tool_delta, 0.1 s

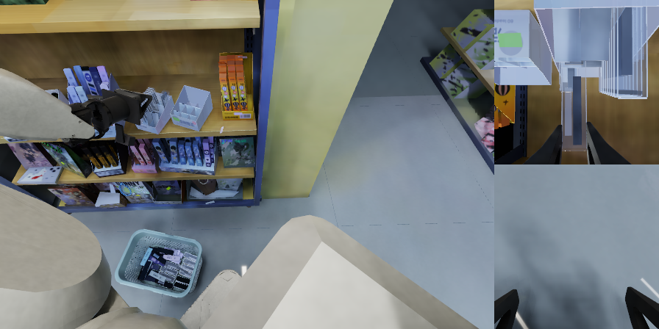R 553 1104 11, 55 63 55, 78 -13 -62, 89. L -279 465 510, 34 44 83, -93 1 37, 20. Base. Head 40 58. Camera 1156, 0 84 54, 100 0 0

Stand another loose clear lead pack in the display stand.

R500500500 L502499503500500500488 B500500500
